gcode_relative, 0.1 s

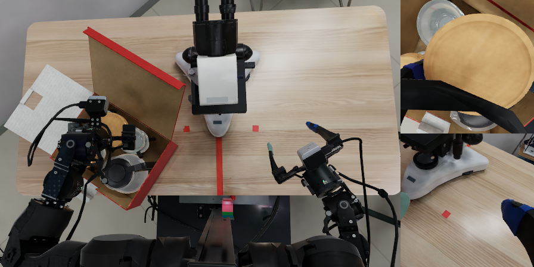R 240 -167 202, 81 43 -39, 51 -85 11, 100. L 254 287 171, 30 3 -95, -3 -100 -3, 93. Camera 143 -4 926, 14 7 -99, 1 -100 -7

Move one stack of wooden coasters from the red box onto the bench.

T2 G91 G1 X-5.7 Y-11.7 Z2.3 A-0.3 B-0.4 C-2.0 S82.4
